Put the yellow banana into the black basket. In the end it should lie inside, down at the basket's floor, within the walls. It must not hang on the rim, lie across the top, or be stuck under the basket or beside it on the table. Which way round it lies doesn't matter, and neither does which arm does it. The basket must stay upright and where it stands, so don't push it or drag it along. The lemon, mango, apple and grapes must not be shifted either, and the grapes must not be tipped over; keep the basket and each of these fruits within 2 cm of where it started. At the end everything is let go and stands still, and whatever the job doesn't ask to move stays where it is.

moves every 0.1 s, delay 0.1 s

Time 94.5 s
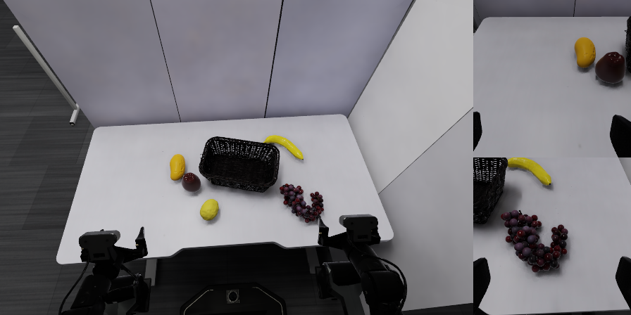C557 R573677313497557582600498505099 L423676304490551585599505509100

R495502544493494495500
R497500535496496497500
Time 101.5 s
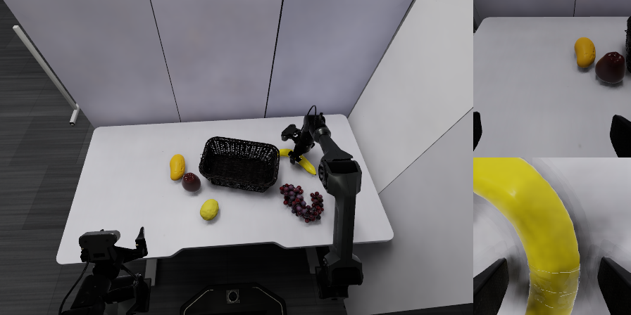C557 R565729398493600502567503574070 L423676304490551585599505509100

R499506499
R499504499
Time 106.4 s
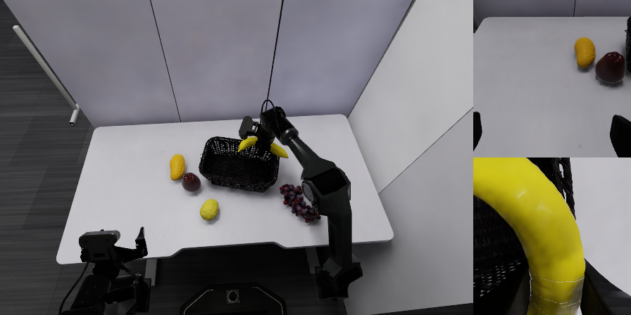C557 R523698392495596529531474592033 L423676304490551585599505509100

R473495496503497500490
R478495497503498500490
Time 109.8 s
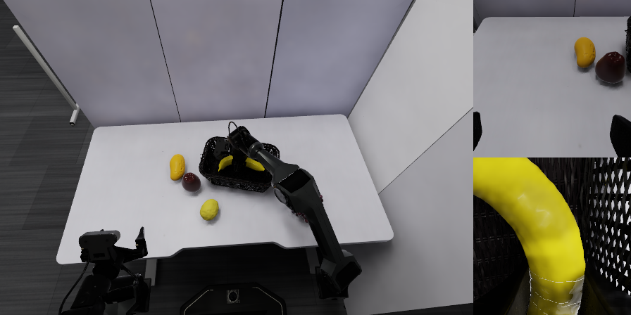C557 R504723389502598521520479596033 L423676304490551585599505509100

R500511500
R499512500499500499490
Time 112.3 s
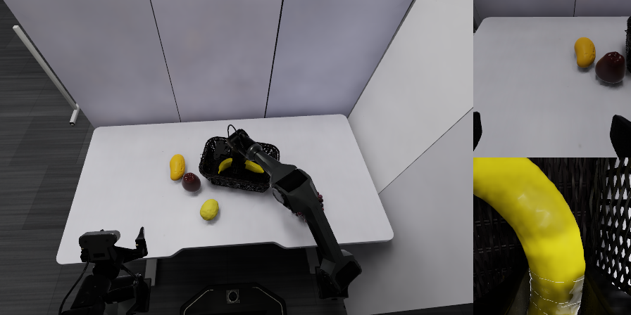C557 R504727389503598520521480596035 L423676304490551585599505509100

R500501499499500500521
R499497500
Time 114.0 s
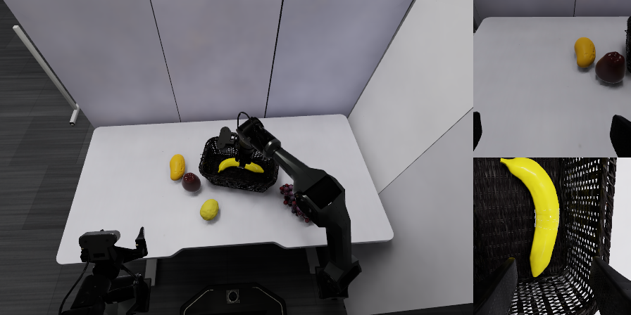C557 R507694380494595532522470593057 L423676304490551585599505509100

R500491503503501502500
R500489503504501502500
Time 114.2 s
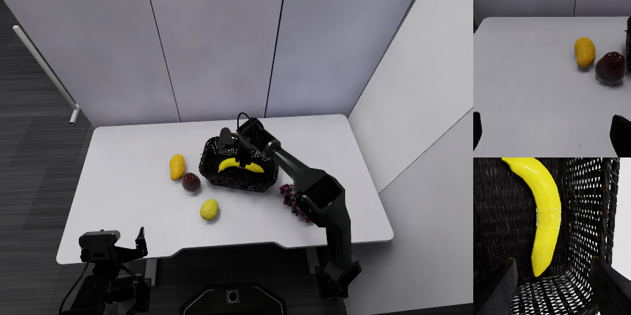C557 R508694380494595532522470593057 L423676304490551585599505509100

R500490503504500501500
R500493502
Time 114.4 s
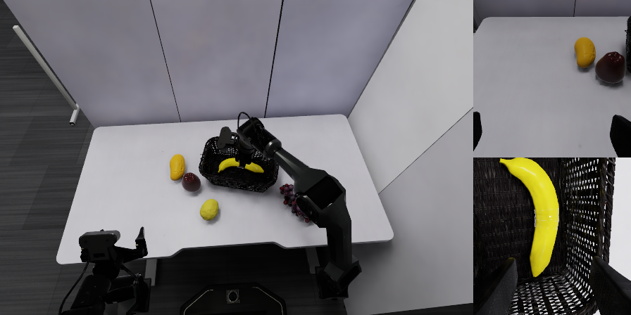C557 R508693380493594533523469592057 L423676304490551585599505509100

R500498501
hold
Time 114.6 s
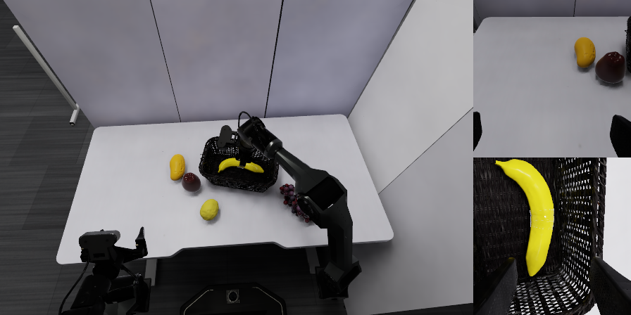C557 R508691381493593535523467592057 L423676304490551585599505509100

hold
hold
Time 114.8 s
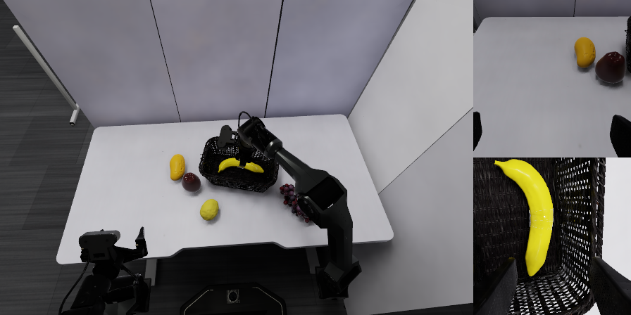C557 R508691381493593535523467592057 L423676304490551585599505509100

hold
hold
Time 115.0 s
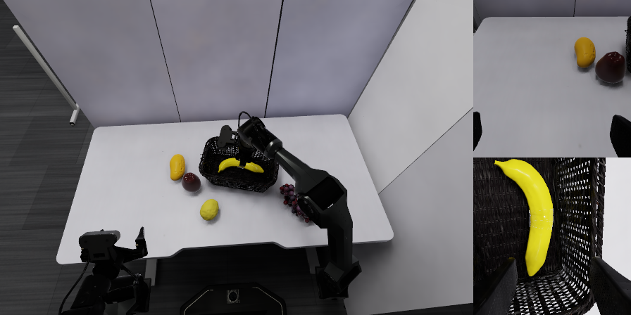C557 R508691381493593535523467592057 L423676304490551585599505509100

hold
hold
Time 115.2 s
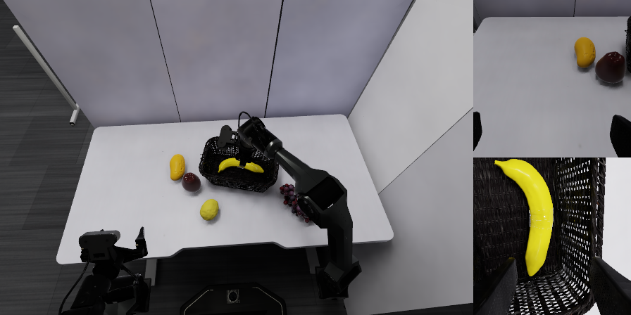C557 R508691381493593535523467592057 L423676304490551585599505509100

hold
hold
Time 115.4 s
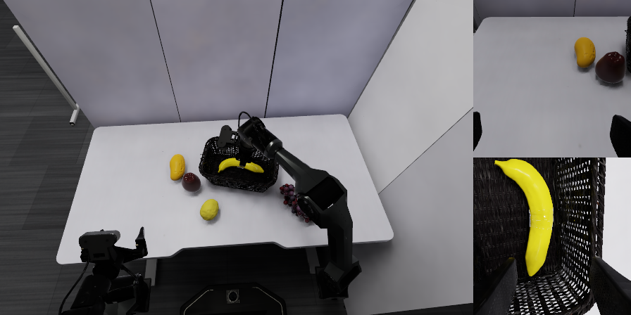C557 R508691381493593535523467592057 L423676304490551585599505509100

hold
hold
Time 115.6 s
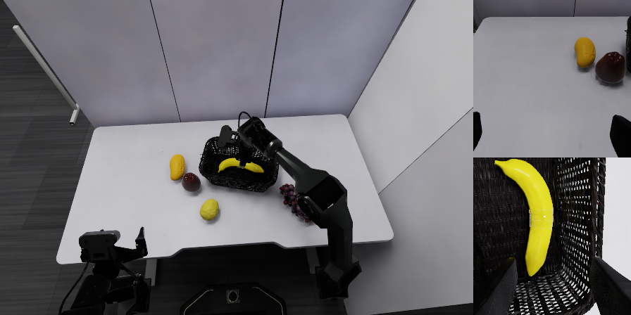C557 R508691381493593535523467592057 L423676304490551585599505509100

hold
hold
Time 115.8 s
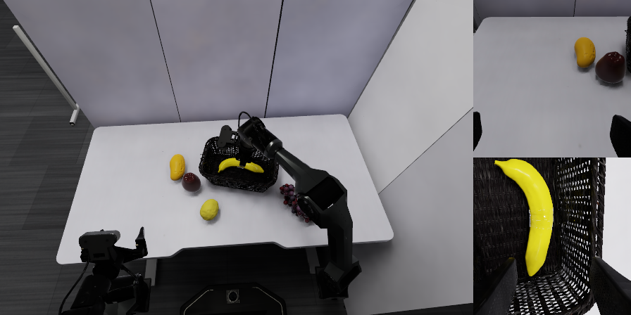C557 R508691381493593535523467592057 L423676304490551585599505509100

done
